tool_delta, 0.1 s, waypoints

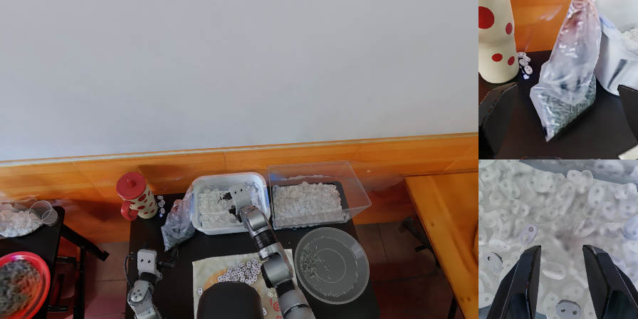R 7 1001 386, -21 82 53, 93 1 36, 31. L -226 959 246, 19 30 94, 98 -5 -18, 82. Camera 1076, 1 87 49, 100 -1 0

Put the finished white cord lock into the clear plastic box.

R522498474502513495499 L500500500
